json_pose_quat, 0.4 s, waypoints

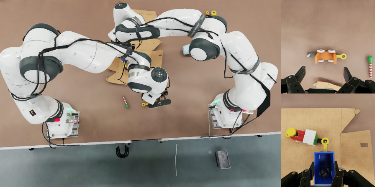R 367 100 75, -26 4 -96, 17 99 -1, 47. L 44 -66 109, 0 0 -100, -14 99 0, 89. Camera -255 16 1139, 31 0 -95, -6 -100 -1
{"right": {"position": [0.367, 0.100, 0.075], "rotation": [0.133, -0.083, -0.988, -0.008], "gripper": 0.047}, "left": {"position": [0.044, -0.066, 0.109], "rotation": [0.003, -0.072, 0.997, 0.002], "gripper": 0.089}}

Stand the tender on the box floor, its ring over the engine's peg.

{"right": {"position": [0.367, 0.101, 0.070], "rotation": [0.132, -0.087, -0.987, -0.009], "gripper": 0.007}, "left": {"position": [0.043, -0.067, 0.109], "rotation": [0.005, -0.069, 0.998, 0.000]}}
